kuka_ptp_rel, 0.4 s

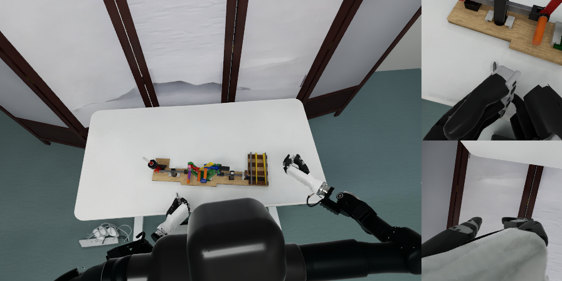R joints 12 -81 34 101 144 -18 -41, 391 -347 219, 94 -18 -29, 13 97 -18, 26, tips -18 139 186, -14 181 189, -25 143 149, -46 148 144, -68 151 138. L joints 7 39 -32 -120 -134 -14 9, 273 141 49, 60 15 -79, 24 -97 0, 23, tips 44 120 189, 45 183 194, 49 130 149, 69 135 140, 89 138 130. Camera -7 12 1143, 47 -3 -88, -7 -100 0

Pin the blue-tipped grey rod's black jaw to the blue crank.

R: GRIP(27.5)
L: PTP_REL {A1 0.49, A2 -0.26, A3 -0.39, A4 -0.04, A5 0.19, A6 0.19, A7 -0.26}
L: GRIP(29.1)
